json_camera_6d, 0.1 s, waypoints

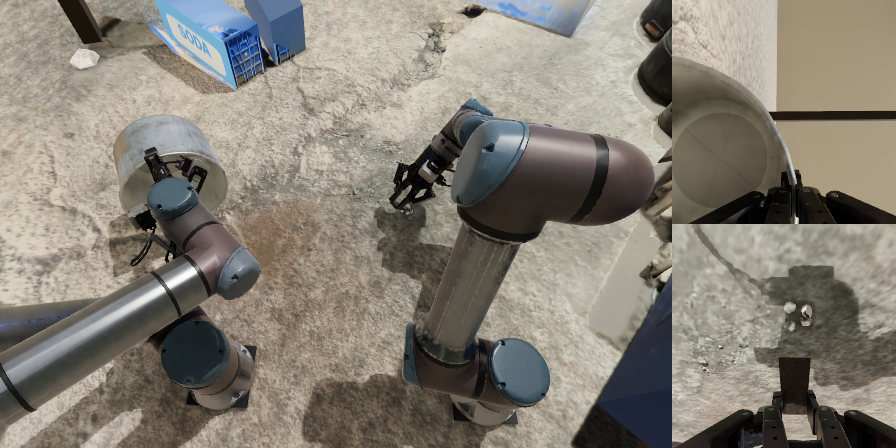R 171 -63 1054, -58 70 42, 55 72 -43, 27. L -407 -156 844, -51 -73 47, 0 -54 -84, 4. Camera 944, 1 -53 -85
{"right": {"position": [0.171, -0.063, 1.054], "rotation": [0.596, 0.017, 0.803, 0.554, 0.715, -0.426], "gripper": 0.027}, "left": {"position": [-0.407, -0.156, 0.844], "rotation": [-0.862, 0.428, -0.272, -0.002, -0.540, -0.842], "gripper": 0.004}}

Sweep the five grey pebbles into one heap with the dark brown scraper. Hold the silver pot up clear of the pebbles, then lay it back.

{"right": {"position": [0.117, -0.063, 1.068], "rotation": [0.674, 0.004, 0.738, 0.506, 0.726, -0.466], "gripper": 0.000}, "left": {"position": [-0.408, -0.155, 0.844], "rotation": [-0.865, 0.421, -0.271, -0.001, -0.541, -0.841], "gripper": 0.000}}
